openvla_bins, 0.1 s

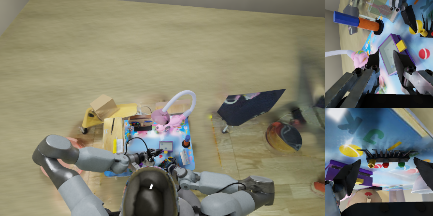R 9 371 1247, -41 -2 91, -73 61 -31, 82. L -8 278 1192, 75 -9 65, -32 81 49, 22. Camera 1288, -1 -47 -88

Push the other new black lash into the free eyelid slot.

128 128 129 128 128 128 217 128 128 128 128 128 128 61
